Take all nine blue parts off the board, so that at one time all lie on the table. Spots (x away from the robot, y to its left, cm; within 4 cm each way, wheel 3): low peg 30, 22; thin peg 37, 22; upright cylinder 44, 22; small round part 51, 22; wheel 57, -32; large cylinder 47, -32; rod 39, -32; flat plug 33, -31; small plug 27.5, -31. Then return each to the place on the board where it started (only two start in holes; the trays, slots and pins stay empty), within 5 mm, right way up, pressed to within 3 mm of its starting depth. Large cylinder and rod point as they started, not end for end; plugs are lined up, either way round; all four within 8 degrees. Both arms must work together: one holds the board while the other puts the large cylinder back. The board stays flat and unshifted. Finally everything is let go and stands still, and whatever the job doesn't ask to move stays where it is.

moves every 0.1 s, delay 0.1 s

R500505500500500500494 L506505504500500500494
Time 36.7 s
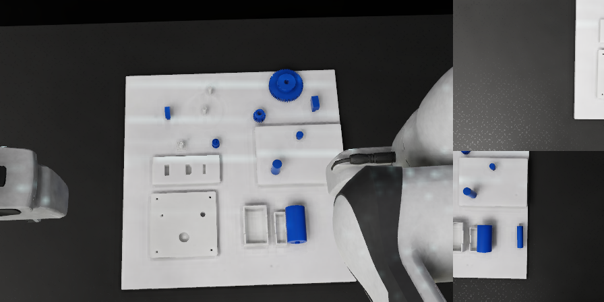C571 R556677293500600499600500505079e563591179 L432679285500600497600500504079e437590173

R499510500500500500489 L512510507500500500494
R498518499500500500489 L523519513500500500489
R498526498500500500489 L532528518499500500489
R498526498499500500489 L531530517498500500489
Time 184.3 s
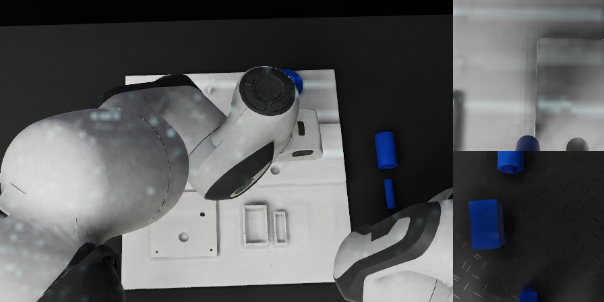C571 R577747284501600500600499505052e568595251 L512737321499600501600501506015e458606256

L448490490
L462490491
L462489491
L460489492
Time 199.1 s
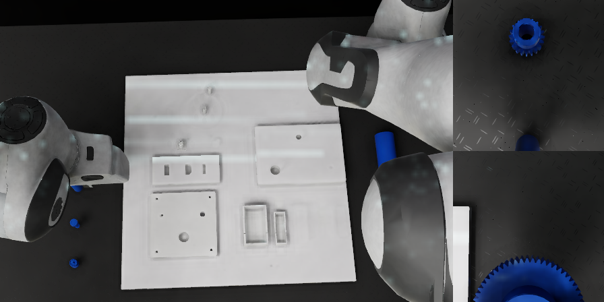C571 R567736354500600500600500505032e556608268 L438745314500600500600500505034e431600253

R514514497 L501480500
R508517500 L502470501
R504518502 L505459501
R502520505 L508450500
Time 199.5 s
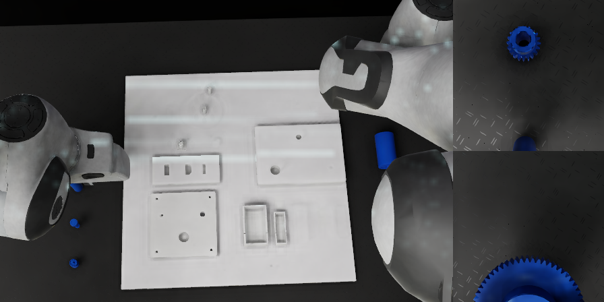C571 R571738352500600500600500505032e558608268 L439742315500600501600500505034e432599251

R502520506 L517449500
R503520506 L526451501
R503517507 L522463499
R504515507 L529476500
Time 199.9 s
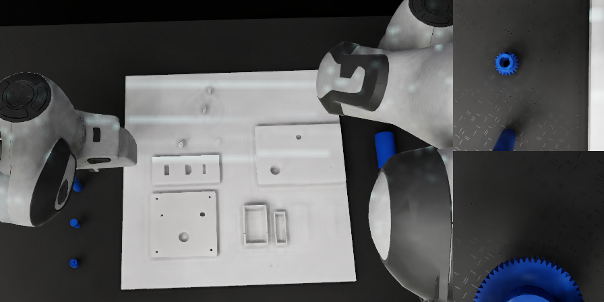C571 R571741351500600500600500505032e557609269 L444731318500600502600500505034e434594243

R504514508 L535486503
R504512508 L532492503498498500500
R504512508 L538498506497498500500
R504512508 L541504509497498500500
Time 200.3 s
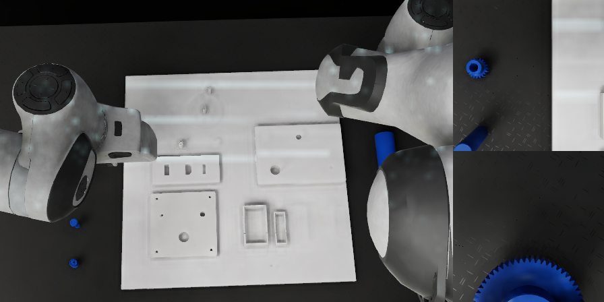C571 R571742351501600500600499505032e557609270 L452727319500600502600500504034e437592240

R503512508 L533506509497498500500
R503512508 L537511512
R503513508 L539515513
R504512509 L532513512
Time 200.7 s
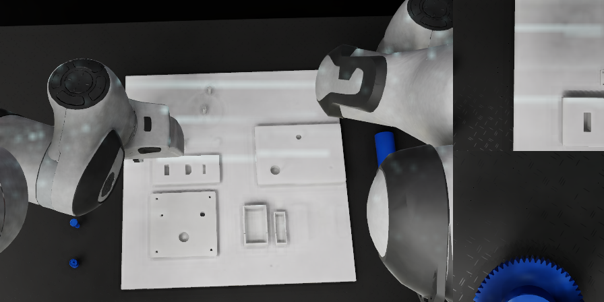C571 R571742351501600500600499505032e557610270 L462728320501600502600499504034e439594243

R504512509 L533514513
R504512509 L531513513
R504512509 L528511512
R504511509 L525510512
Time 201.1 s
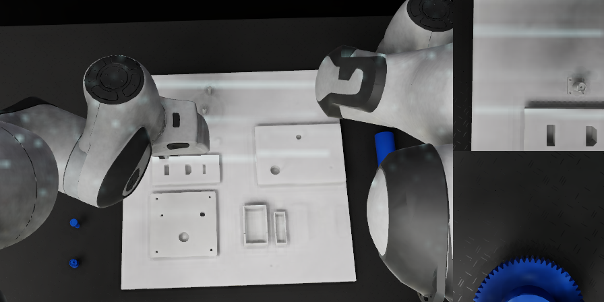C571 R571743351500600500600500505032e558610271 L472732323502600501600498504034e442597249

R503509508 L521508511
R501505506 L517507510
R500501503 L514505509
R499498500 L510504508
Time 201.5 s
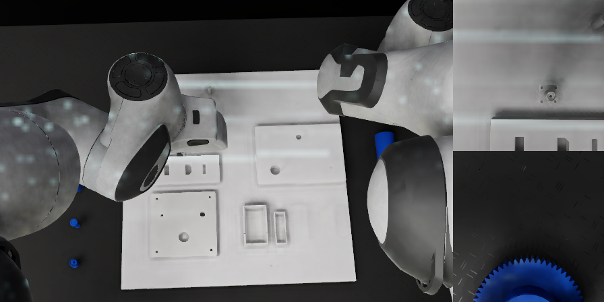C571 R572746353500600500600500505032e558613273 L478734325502600501600498504034e444600252

R499497499 L508503507
R499497498 L508503507
R499497497 L509503507
R499497497 L510503507
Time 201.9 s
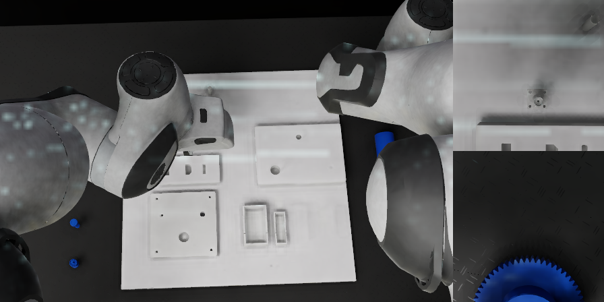C571 R572746354500600500600500505032e558613273 L481735326502600501600498504034e445601254

R499497497 L508502506
R499497497 L506501506
R499497497 L503501505
R499497497 L501500505
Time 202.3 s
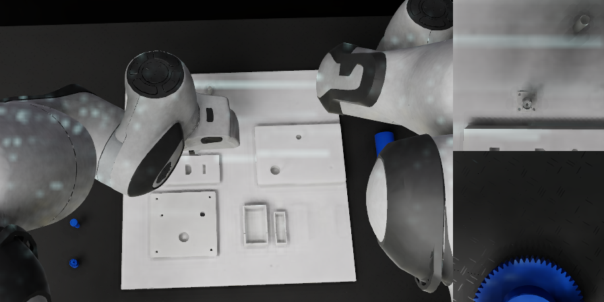C571 R572746354500600500600500505032e558613273 L483736326502600501600498504034e446602255

R499497497 L501500505
R499497497 L501499505
R499497497 L502499504
R499498497 L502500503
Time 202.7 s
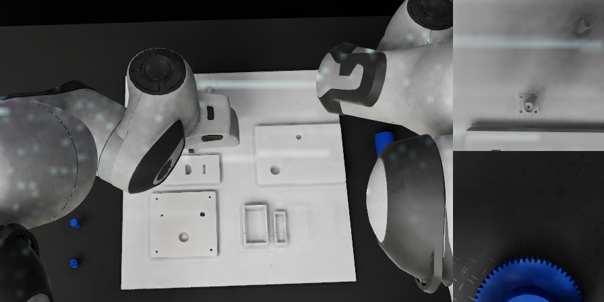C571 R572746354500600500600500505032e558613273 L482736327501600500600499505034e446602255

R499499498
hold
hold
hold
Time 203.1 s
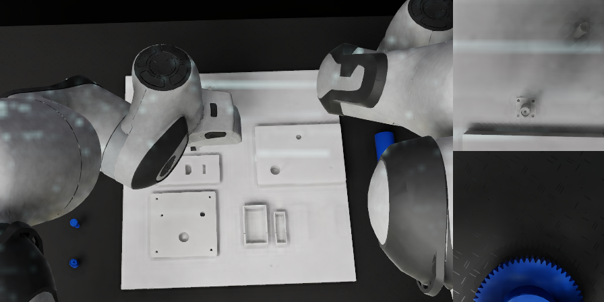C571 R572745353500600500600500505032e558612273 L483736328500600500600500505034e446603255

hold
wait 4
L500504504501500500494
R501502501 L500509508501500500494
R501502501 L500515512
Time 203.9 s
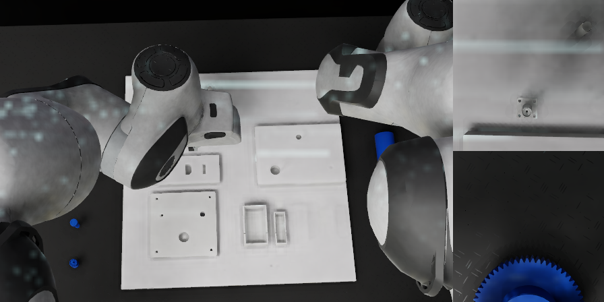C571 R571745353500600500600500505032e558612273 L483736328500600500600500505026e446603256

R501502501 L501520513500500499505
R501502501 L502522513
R501503501 L503522511
R501503501 L503519509
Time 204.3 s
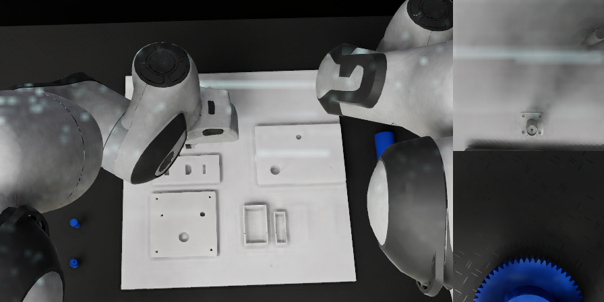C571 R571745353500600500600500505032e558612273 L482740330499600499600501506025e447606259

R501503501 L503515507
R501504501 L503511506
R501504501 L503508505
R501504501 L503506504
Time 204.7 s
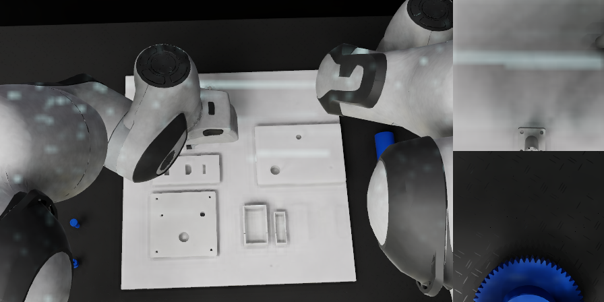C571 R571745353500600500600500505032e558612273 L482745331499600498600501506025e447609262

R501504501 L503506504
R501503502 L502504503
R501502502 L502504503
R501501503 L502504503
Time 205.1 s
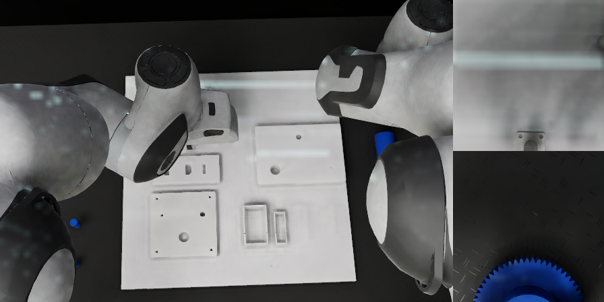C571 R571746353500600500600500505032e558613273 L482746331499600498600501505025e447609263

R501500503 L502504503
R501500503 L503505503
R501500502 L503505503
L502505503
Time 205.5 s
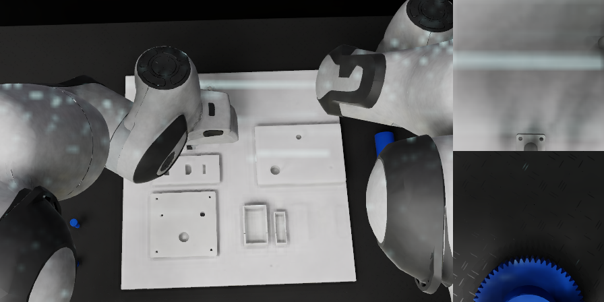C571 R572746353500600500600500505032e558613273 L482746332500600499600500505025e447610263

L502505502
L501503503
L501502502
L502501502
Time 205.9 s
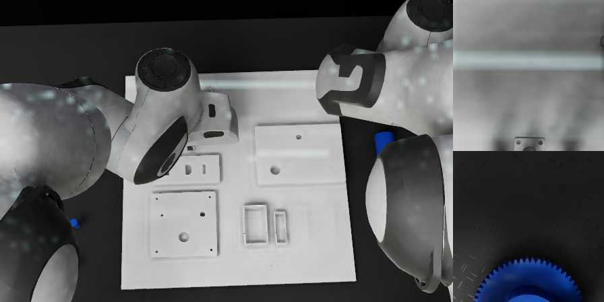C571 R572747353500600500600500505032e558613273 L482747332500600499600500505025e448610264

L502501502
L502501502
L501501502
hold
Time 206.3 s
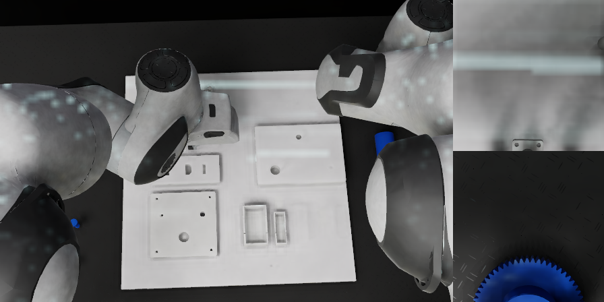C571 R572747353500600500600500505032e558613273 L482747332500600499600500505025e448611264

hold
R500500500500500500519 L500500500500500500494
R500500500500500500519 L500500500500500500494
R500500500500500500515 L500500500500500500494
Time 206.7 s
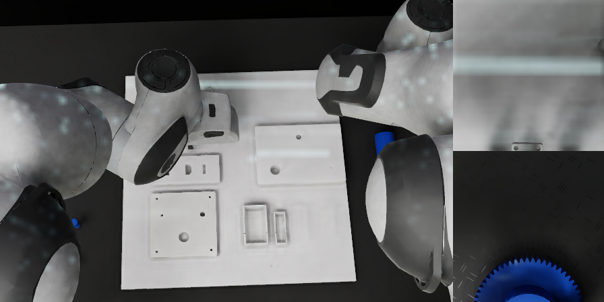C571 R572747353500600500600500505044e558613273 L482748332500600500600500505018e448611264

L500500500500500500493
L500500500500500500491
L500500500500500500495
L498498500500500500495
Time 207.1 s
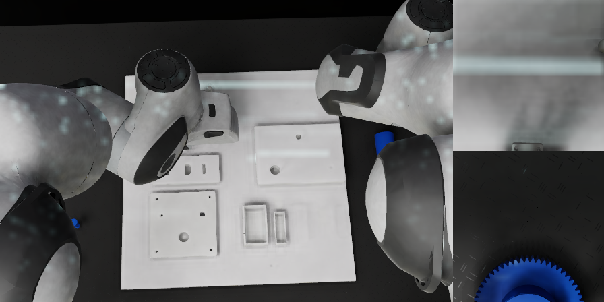C571 R572747353500600500600500505052e558613273 L482748332500600500600500505009e448611264

L498498500500500500495
L498498500500500500504
L498498500
L498498500
L498498500
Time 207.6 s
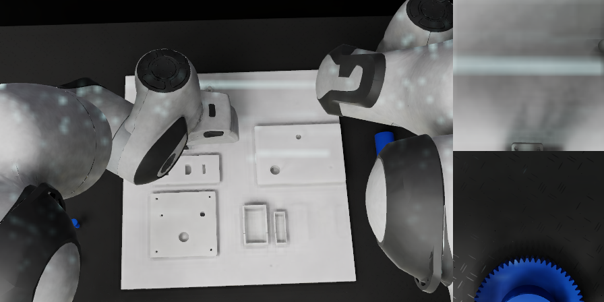C571 R572747353500600500600500505052e558613273 L482748332500600500600500505009e448611264

L498498500
L498498500
L498498500
L498498500
R500491498 L498499500
R500483496
R500478482 L498500500
R499474467
R497475463 L498501500
R496475452499501500500 L498501500
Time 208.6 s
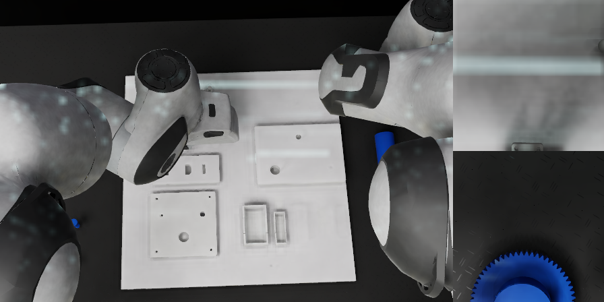C571 R573744352500600501600500504052e558611271 L482748332500600500600500505009e448611264

R495476447 L498501500
R495477442500501500500 L498502500
R495480452 L498502500
R494481454500501500500 L498502500
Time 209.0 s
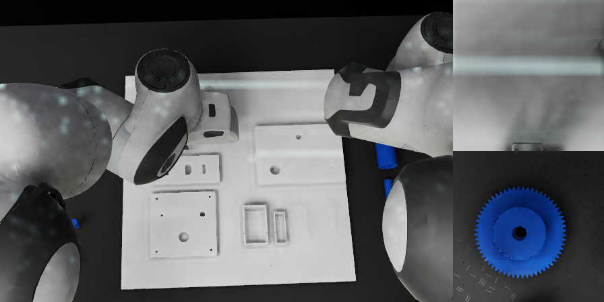C571 R573741341500600500600500502052e559605265 L482748332500600500600500505009e448611264

R494481458 L498502500
R494483460 L498502500
R494484463500501499500 L498502500
R494485468 L498502500
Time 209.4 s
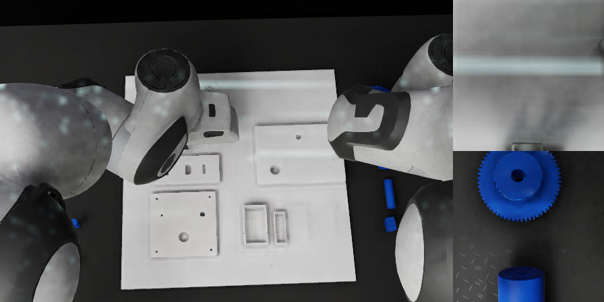C571 R574738332500600500600500501052e559600259 L482748332500600500600500505009e448611264

R494486472 L498502500
R494487476 L498502500
R494488478 L498502500
R494488478 L498502500
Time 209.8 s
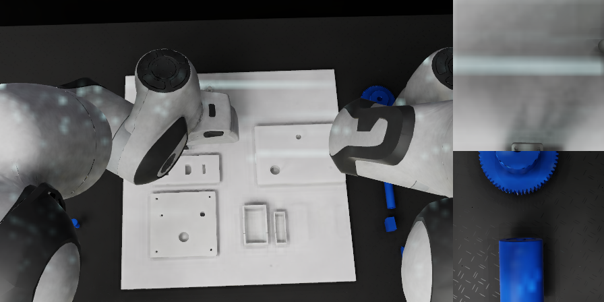C571 R574737327500600500600500501052e559598256 L482748332500600500600500505009e448611264

R494488479 L498502500
R494488478 L498502500
R495489481 L498502500
R495489484 L498502500
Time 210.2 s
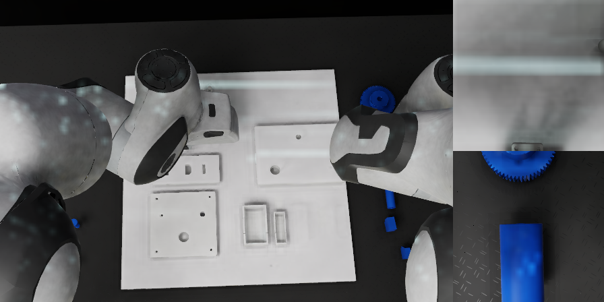C571 R574736324500600500600500500052e560596254 L482748332500600500600500505009e448611264

R495490486 L498502500
R495491488 L498502500
R495491488 L498502500
R495492489 L498502500
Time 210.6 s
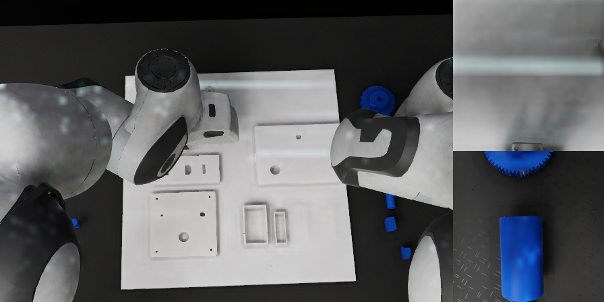C571 R574736323500600500600500500052e560596253 L482748332500600500600500505009e448611264

R495492490 L498502500
R496493493 L498502500
R498496496 L498502500
R500498499 L498502500
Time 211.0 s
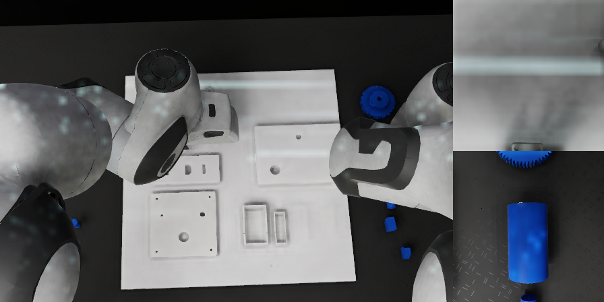C571 R573734320500600500600500501052e560594250 L482748332500600500600500505009e448611264

L498502500
R502503502 L498502500
R501503502 L498502500
R501503502 L498502500
R500503502 L498502500
R500503502 L498502500
R501503502 L498502500
R501503502 L498502500
R501503502 L498502500
R501503502 L498502500
R501503502 L498502500
R500503502 L498502500
R500502502 L498502500
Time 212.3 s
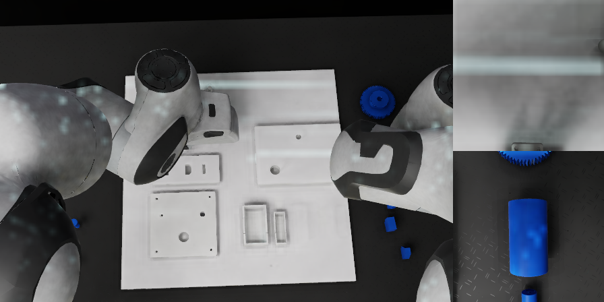C571 R573733319500600500600500501052e560593249 L482748332500600500600500505009e448611264

R500502502 L498502500
L498502500
L498502500
L498502500
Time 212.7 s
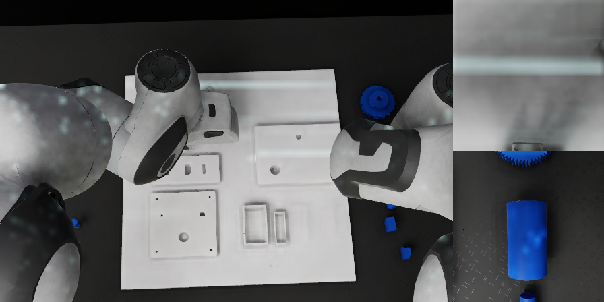C571 R573734320501600500600499501052e560594250 L482748332500600500600500505009e448611264

L498502500
L498502500
R500503507 L498502500
R500508513 L498502500
R500515520 L498502500
R501521522500499501500 L498502500
R501523522 L498502500
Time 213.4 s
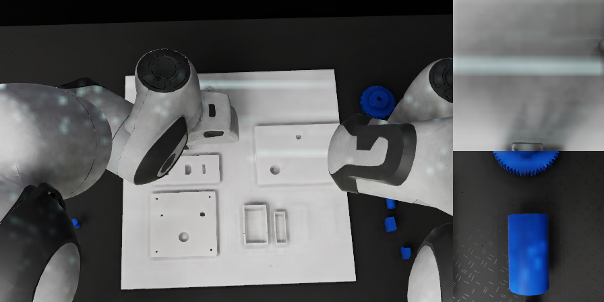C571 R572735323501600500600499502052e559596253 L482748332500600500600500505009e448611264

R502519516 L498502500
R503517512 L498502500
R502514509 L498502500
R502512507501499502500 L498502500
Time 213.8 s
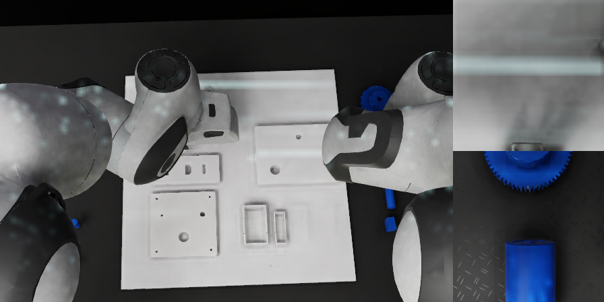C571 R572741327502600499600498502052e559600259 L482748332500600500600500505009e448611264

R502508505 L498502500
R502507504 L498502500
R502507503 L498502500
R502506503 L498502500
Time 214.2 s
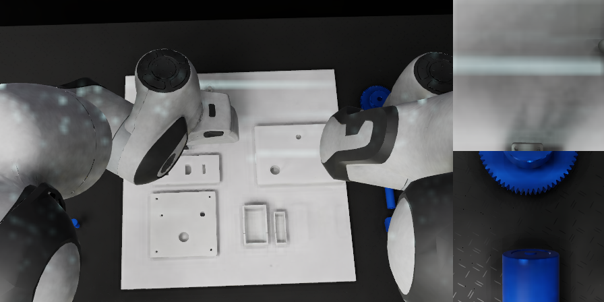C571 R572744328502600499600498502052e559602262 L482748332500600500600500505009e448611264

R502505502 L498502500
R502503502 L498502500
R502502502 L498502500
R502501502 L498502500
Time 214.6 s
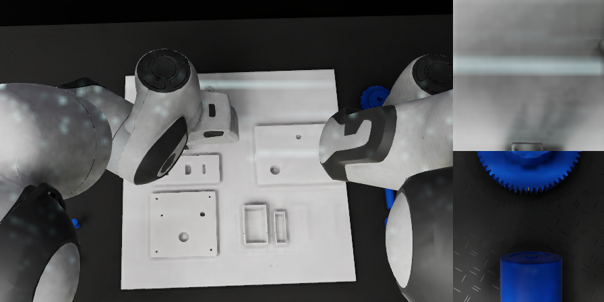C571 R572745328502600499600498502052e559603263 L482748332500600500600500505009e448611264

R502501502 L498502500
R502502502 L498502500
R501503501 L498502500
R500503501 L498502500
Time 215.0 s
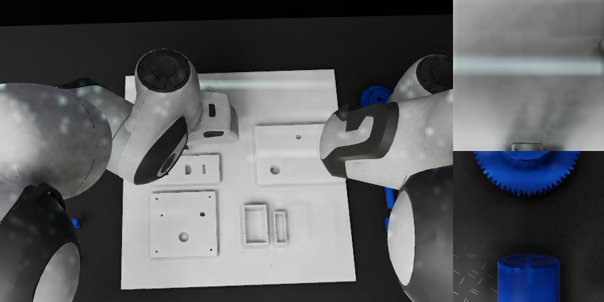C571 R573746329501600500600499502052e559603264 L482748332500600500600500505009e448611264

R500504500 L498502500
R500503500 L498502500
L498502500
L498502500
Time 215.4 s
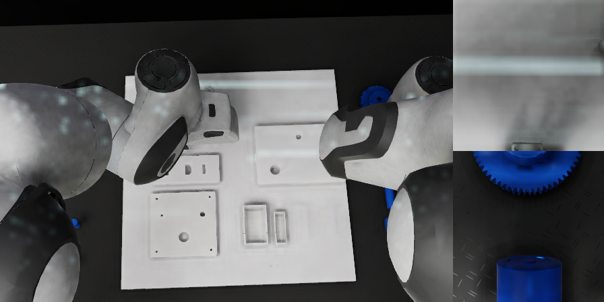C571 R572747329501600500600499502052e559604264 L482748332500600500600500505009e448611264

L498502500
L498502500
L498502500
L498502500
